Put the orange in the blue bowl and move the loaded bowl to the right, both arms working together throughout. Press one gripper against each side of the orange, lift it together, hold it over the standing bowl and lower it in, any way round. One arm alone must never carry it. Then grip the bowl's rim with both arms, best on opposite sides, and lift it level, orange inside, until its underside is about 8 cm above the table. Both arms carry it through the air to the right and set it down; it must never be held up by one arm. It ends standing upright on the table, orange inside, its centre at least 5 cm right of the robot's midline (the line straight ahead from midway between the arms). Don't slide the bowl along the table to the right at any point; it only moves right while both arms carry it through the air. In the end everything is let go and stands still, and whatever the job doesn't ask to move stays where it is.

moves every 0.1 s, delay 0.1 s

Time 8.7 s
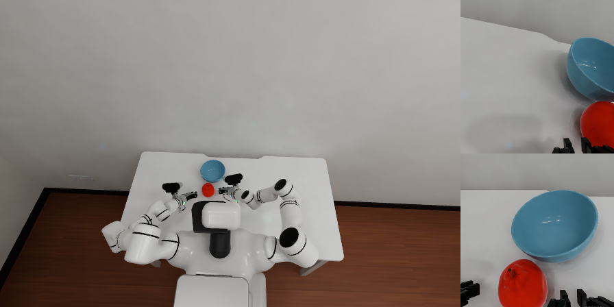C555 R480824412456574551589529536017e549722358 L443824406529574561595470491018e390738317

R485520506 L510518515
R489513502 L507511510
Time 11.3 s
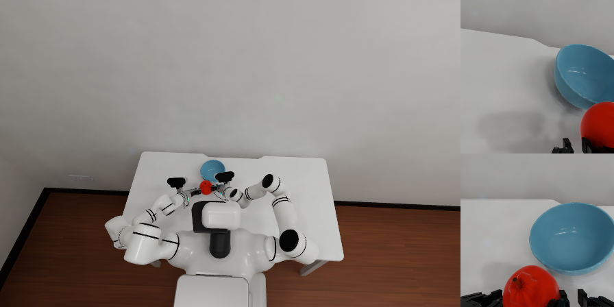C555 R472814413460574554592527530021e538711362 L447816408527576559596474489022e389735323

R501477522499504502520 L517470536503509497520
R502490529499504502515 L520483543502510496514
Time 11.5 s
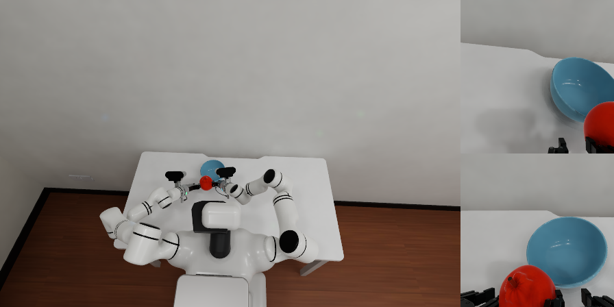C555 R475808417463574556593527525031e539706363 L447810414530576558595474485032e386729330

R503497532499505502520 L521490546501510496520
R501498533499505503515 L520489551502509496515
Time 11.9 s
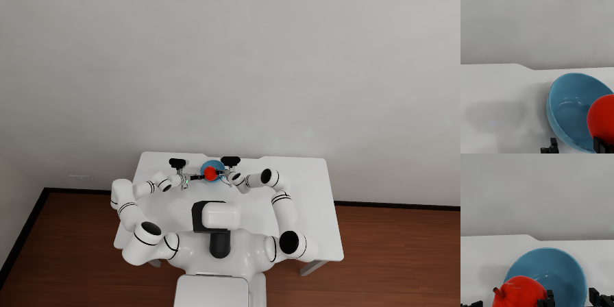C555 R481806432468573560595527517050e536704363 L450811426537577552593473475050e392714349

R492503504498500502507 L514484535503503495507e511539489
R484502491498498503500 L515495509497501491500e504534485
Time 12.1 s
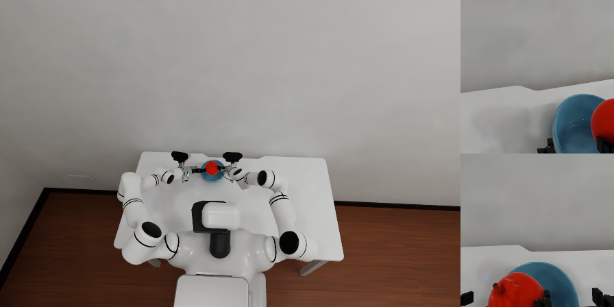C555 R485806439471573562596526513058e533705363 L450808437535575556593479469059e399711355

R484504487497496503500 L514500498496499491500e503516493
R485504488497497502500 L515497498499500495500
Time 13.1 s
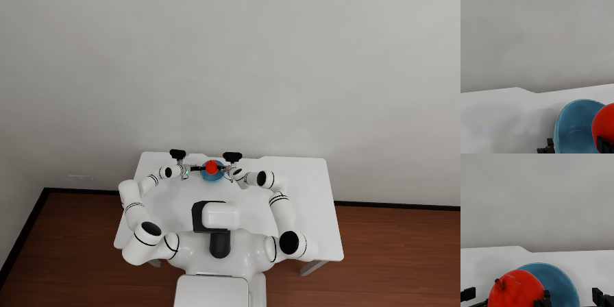C555 R484806439471573562595527512058e533705362 L450808439539575554592473470059e399720351

R487516489498497503500 L517510498500502498500
R489527488498497503500 L519520498501503498500
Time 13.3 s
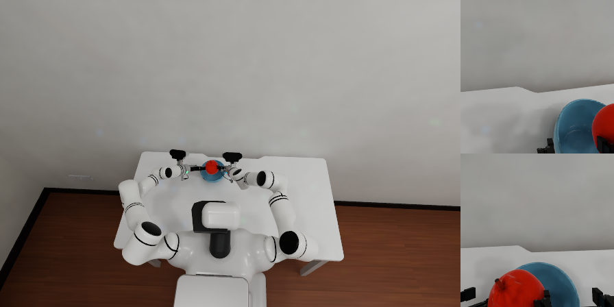C555 R484807439471573563596527512058e533707362 L450809440539574554592474470059e400721351

R490531485497498503500 L520525493499501497500
R488521487498498503500 L518515494498500496500
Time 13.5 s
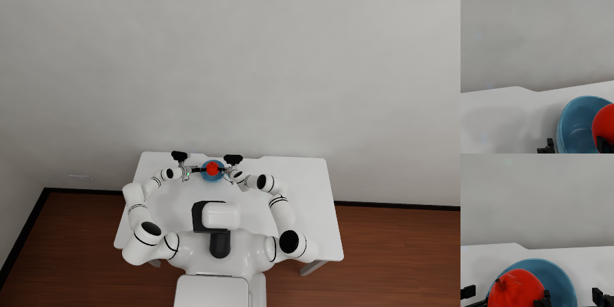C555 R485812439471572563595528512058e533712361 L451814440539574555592475468059e403725350

R487517488498497503500 L517511496499501497500
R486516489498497502500 L516511497499501497500
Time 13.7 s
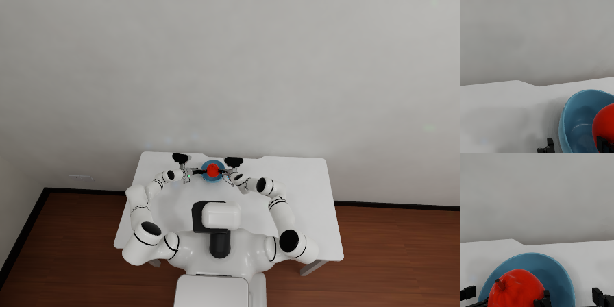C555 R485815439471572563595528512058e533715360 L451816439539574554592475469059e405727350

R486516488498497502500 L516511495499501497500
R486513488498497503500 L516508496499501497500
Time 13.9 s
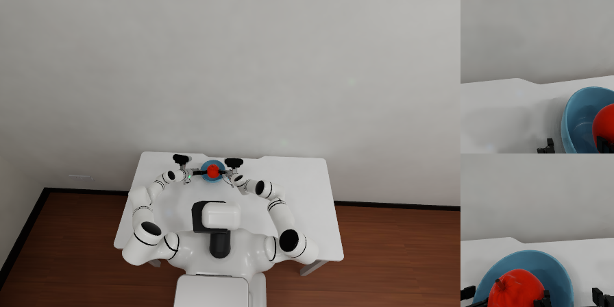C555 R486818439471572563595528512058e532718358 L451819440539574555592475469059e407729349

R487512489497497503500 L517506496499502496500
R487511489497497502500 L517505496499502497500
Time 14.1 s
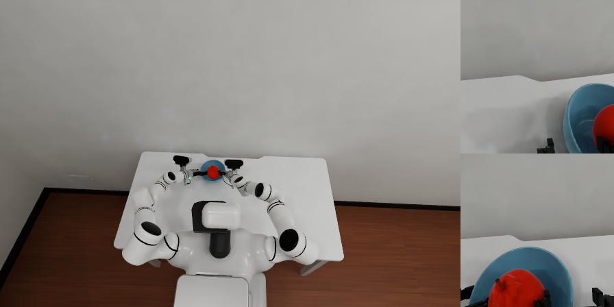C555 R485820438471572563595528512058e531721357 L451822439539574555592476469059e410731349

R487510490498498502500 L517504497498501497500
R487509491498498502500 L517504498499502497500
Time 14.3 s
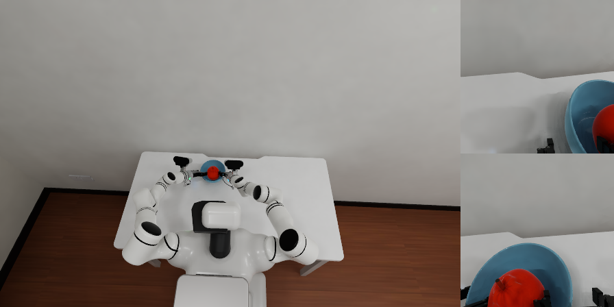C555 R485822438471572563595528512059e530723355 L451823439538574555592475469059e412732349

R487509490498497502500 L517503497499502496500
R486506490498497503500 L517501496499501496500
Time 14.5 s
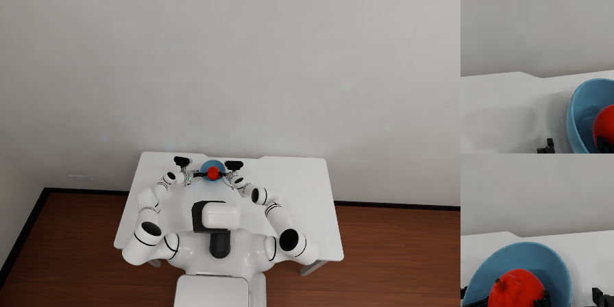C555 R485823438471572563595528512059e528724354 L451825439538574555592476468059e414733349

R487504490498498503500 L517498497499501497500
R488503491498498502500 L517497497499502497500
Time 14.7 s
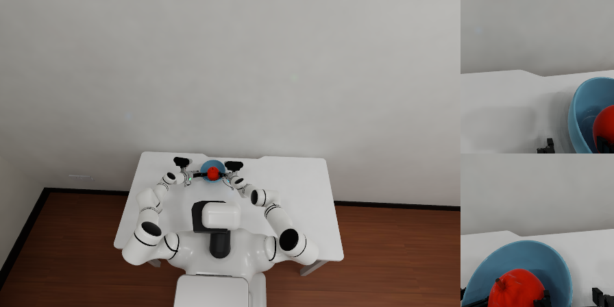C555 R485824438470572563595529512059e528725353 L451825439538574555592475470059e415733349

R488502491498497502500 L518496497500503497500
R488502491498497502500 L518496497500503497500
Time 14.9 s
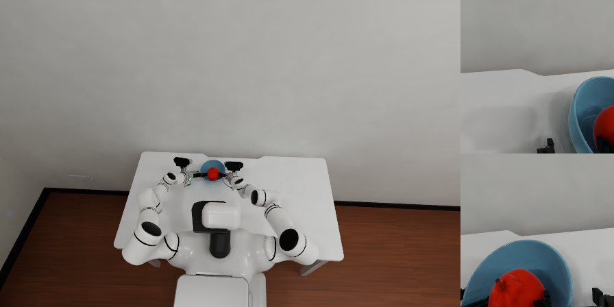C555 R485824438470572563595529512059e528725353 L451825439538575555592475470059e415733349

R488502492498497502500 L518496497499502497500
R488502492498497502500 L518496497499502497500
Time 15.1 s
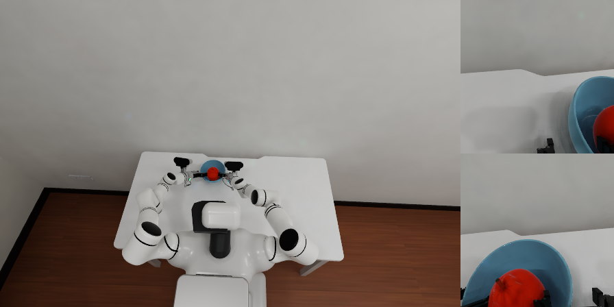C555 R485824438470572563595529512059e528725353 L451826439538575555592475470059e415733349

R487501492498498502500 L518495498500503497500
R487501492499498502500 L517495498500503497500
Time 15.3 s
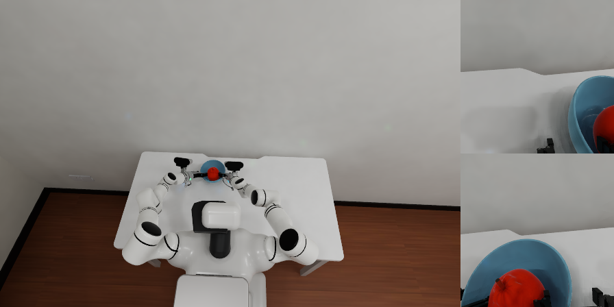C555 R485824438470572563595529512059e528725353 L451826439538575555592476470059e415733349

R487502492499497502500 L517496497500502496500
R488502491498497502500 L518497497499502496500
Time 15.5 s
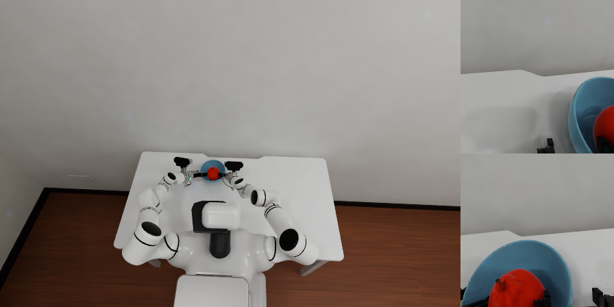C555 R485824438470572563595529512059e528725353 L451825439538574555592476469059e415733349

R488502491498497502500 L518497497499502496500
R488502492498498502500 L518496497499502497500
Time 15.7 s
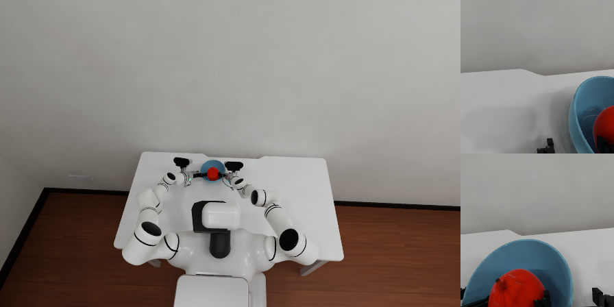C555 R485824438470572563595529512059e528726353 L451826439538574555592475470059e415733349

R488502492498498502500 L518496497499502497500
R488502492498497502500 L518495498500503497500
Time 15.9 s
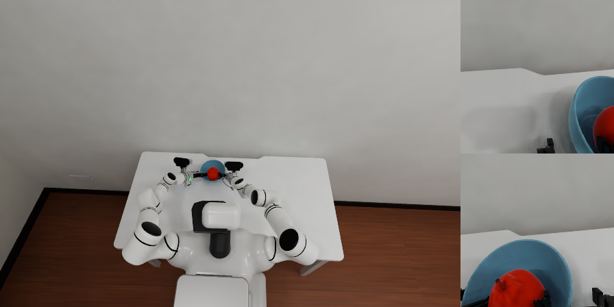C555 R485824438470572563595529512059e528725353 L451826439538575555592475470059e415733349

R488501492498497502500 L518495498500503497500
R488501492498497502500 L518496497500502496500
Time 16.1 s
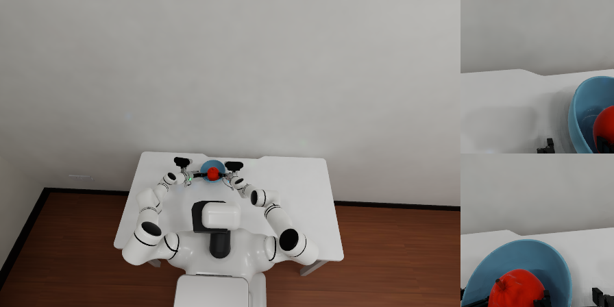C555 R485824438470572563595529512059e528725353 L451825439538575555592476470059e415733349

R488501492498497502500 L517496497499502496500
R488501492499497502500 L518496497499502497500
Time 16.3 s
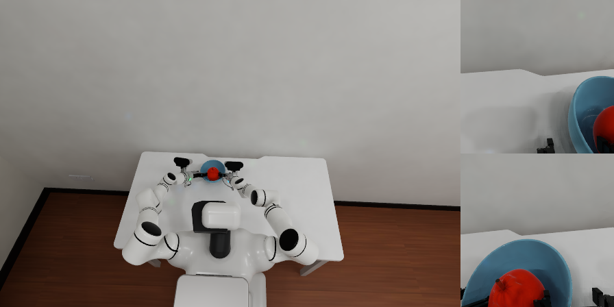C555 R485824438470572563595529512059e528725353 L451825439538574555592476469059e415733349

R488502492499498502500 L518496498499503497500
R489503491498498502500 L518496498500503497500
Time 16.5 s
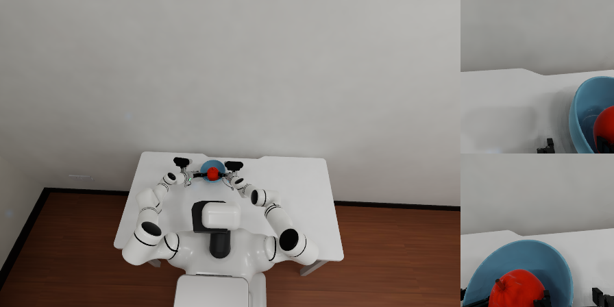C555 R485824438470572563595529512059e528725353 L451825439538575555592476470059e415733349

R489502492498498501500 L519496497499502496500
R489502492498497501500 L519496497500503497500
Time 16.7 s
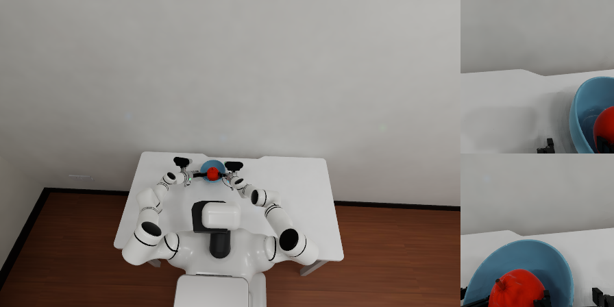C555 R485824438470572563595529512059e528726353 L451825439538575555592476470059e415733349

R488502492498497502500 L518496497500503497500
R488502492498497502500 L518496497499502496500
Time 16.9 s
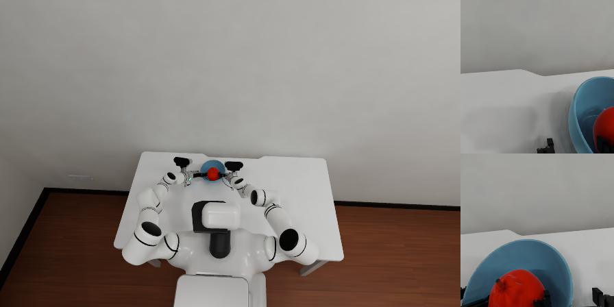C555 R485824438470572563595529512059e528725353 L451825439538575555592476469059e415733349

R488502492498498502500 L518496497499502496500
R488502492499498502500 L518496497500502497500
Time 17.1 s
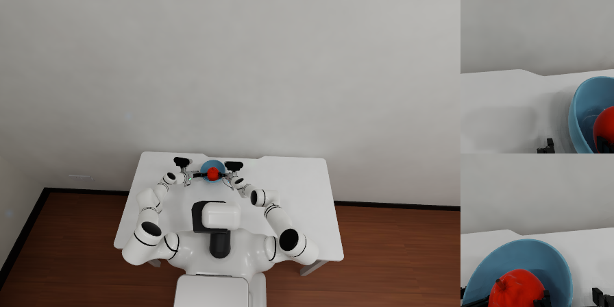C555 R485824438470572563595529512059e527725353 L451825439538575555592476469059e415733349

R488501492499497502500 L518496497500502497500
R489502492498497502500 L518496497499503497500
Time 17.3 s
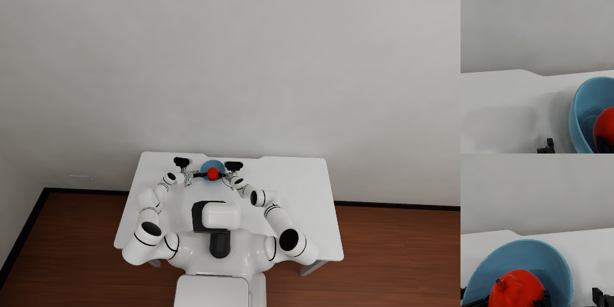C555 R485824438470572563595529512059e527725353 L451825439538574555592476470059e415733349

R489502492498498502500 L519496497499503497500
R489501492498498502500 L519496497499502496500
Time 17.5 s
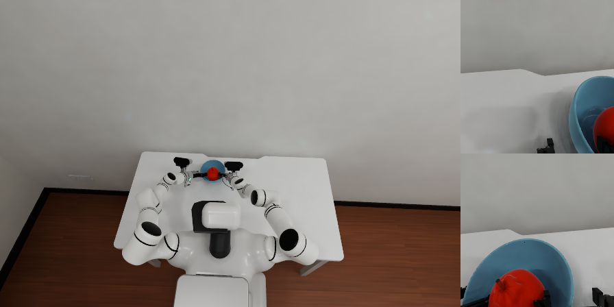C555 R485824438470572563595529512059e528725353 L451825439538575555592476470059e415733349

R489501493498498502500 L518496497500502496500
R488501493499497502500 L518496497500502496500
